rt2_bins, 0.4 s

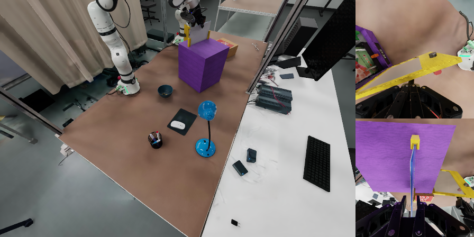R 430 -33 472, 19 52 -83, -95 32 -2, 29. L 238 242 334, 0 0 -100, -65 76 0, 0. Camera 856 -1144 861, -29 51 -81, 87 49 -1

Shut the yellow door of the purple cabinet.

0 123 114 175 128 127 130 163 113 84 128 124 132 149 255
